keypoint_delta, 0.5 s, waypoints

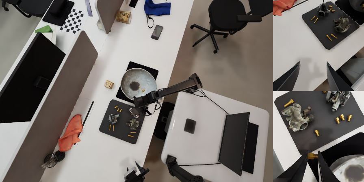R 21 855 38, -34 89 -30, -67 -1 74, 24. L -20 798 -328, -38 74 55, 82 0 57, 60. Camera 967, 1 98 20, 100 -1 0

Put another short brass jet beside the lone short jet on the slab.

R489551485489489491515487449 L500500500504500502496501498
